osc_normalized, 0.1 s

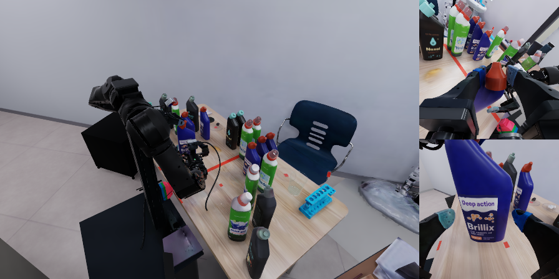R 229 82 152, 26 96 3, 97 -26 -1, 93. L 232 106 261, 63 -76 -15, -64 -62 46, 32. Camera -120 -639 784, 44 66 -60, 83 -55 0

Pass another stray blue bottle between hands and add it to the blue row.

[0.005, 0.012, -0.003, 0.000, 0.000, 0.000, -0.99, 0.000, 0.000, 0.000, 0.000, 0.000, 0.000, 1.00]
